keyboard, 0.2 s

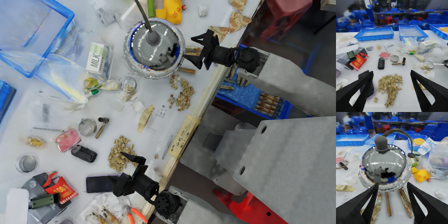R 79 653 289, -83 39 39, 42 -1 91, 68. L -178 638 -134, -83 35 44, 48 3 88, 89. Camera 868, 0 100 8, 100 0 0

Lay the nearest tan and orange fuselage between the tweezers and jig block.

R> d14 f19 s11 k1 q3 l2 x9 L> x1
